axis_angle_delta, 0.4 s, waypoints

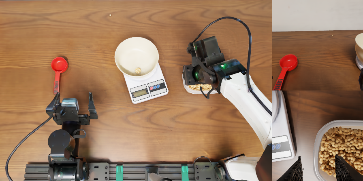R 338 -142 127, 36 13 -92, 17 -98 -7, 40. L 243 255 170, 99 2 -14, 1 -100 -3, 97. Camera 30 51 883, 31 0 -95, -1 -100 -1

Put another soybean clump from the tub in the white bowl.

right position: -0.7 -1.9 -1.6; rotation: 0.22 -0.37 0.90 5.3; gripper: 4.0
left position: 0.0 0.0 0.0
